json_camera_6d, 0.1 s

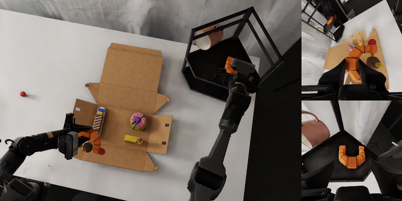R 327 -96 1122, 24 -44 87, 94 32 -10, 98. L -226 116 1052, 73 -11 67, -11 95 28, 35. Camera 1272, 0 -28 -96
{"right": {"position": [0.327, -0.096, 1.122], "rotation": [0.236, -0.839, -0.491, 0.942, 0.322, -0.096], "gripper": 0.098}, "left": {"position": [-0.226, 0.116, 1.052], "rotation": [0.672, 0.278, -0.686, -0.113, 0.954, 0.277], "gripper": 0.035}}

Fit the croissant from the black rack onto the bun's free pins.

{"right": {"position": [0.329, -0.101, 1.133], "rotation": [0.251, -0.838, -0.484, 0.936, 0.337, -0.099], "gripper": 0.099}, "left": {"position": [-0.226, 0.116, 1.052], "rotation": [0.672, 0.278, -0.686, -0.113, 0.954, 0.276], "gripper": 0.000}}
